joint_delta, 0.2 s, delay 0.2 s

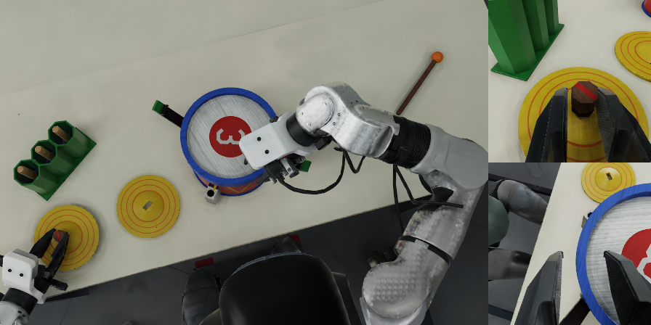R joints -81 -61 52 -17 46 43 68, 235 -28 170, -19 61 -77, 96 28 -1, 31. L joints 6 42 34 26 -23 -7 -74, 226 322 47, 77 -52 -38, -56 -83 2, 19. Camera 86 30 932, 21 -5 -98, -24 -97 0

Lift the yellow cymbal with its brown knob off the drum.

R500500500500500500500499 L494498485549503457498481
